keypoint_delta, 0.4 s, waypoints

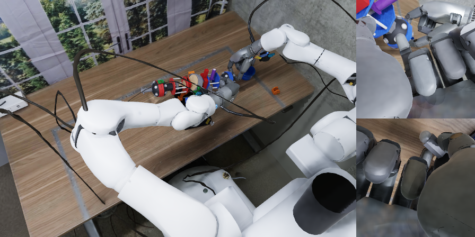R 264 933 745, 4 92 -39, 31 -38 -87, 13, tips -54 -142 232, -53 -165 233, -24 -130 145, -1 -129 144, 15 -131 138. L 154 844 634, -25 35 90, 96 -3 28, 32, tips -56 148 222, -57 189 221, -26 152 124, -7 162 127, 13 158 114. Camera 1093, 0 87 50, 100 0 0

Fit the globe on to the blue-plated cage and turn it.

R489516524524471439516473468t500500500i500500500r500500500l500500500 L500500500505499501496500498t500500500i500499500m500500500
